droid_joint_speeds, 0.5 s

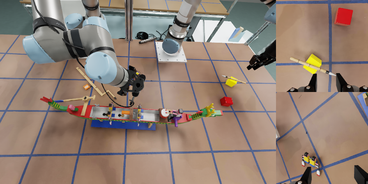R joints 108 -65 80 -86 -68 -49, 477 23 203, -41 28 -87, 78 -39 -50, 70. L joints -29 -94 -106 -70 90 61, 356 748 220, 0 0 -100, 1 -100 0, 33. Camera 816 17 706, -50 7 -86, 2 100 6

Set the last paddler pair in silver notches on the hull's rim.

[0.45, 0.29, -0.11, 0.18, -0.45, 0.88, 0.21, 0.00, 0.00, 0.00, 0.00, 0.00, 0.00, 0.62]
